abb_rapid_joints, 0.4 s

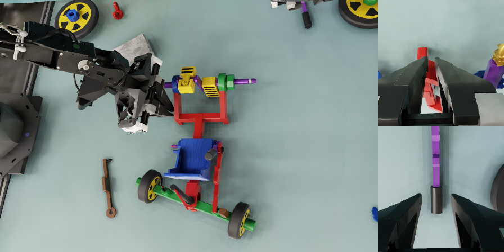R joints -41 4 35 -15 36 47, 268 -213 58, 30 9 -95, 20 -98 -3, 27. L joints 10 10 33 -24 25 -146, 46 56 42, -7 -40 -92, 100 -7 -5, 6. Camera -244 -205 707, 34 29 -89, 10 -96 -27
T_ROB_R: MoveAbsJ [-41.3,4.4,35.1,-14.8,35.9,46.7], vmax, fine, tool0;
T_ROB_R: g_MoveTo 27.3;
T_ROB_L: MoveAbsJ [10.4,10.3,33.3,-24.2,24.6,-146.4], vmax, fine, tool0;
T_ROB_L: g_MoveTo 6.1;

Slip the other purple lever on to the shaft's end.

T_ROB_R: MoveAbsJ [-41.7,6.7,34.5,-16.7,34.4,48.5], vmax, fine, tool0;
T_ROB_R: g_MoveTo 26.4;
T_ROB_L: g_MoveTo 5.5;
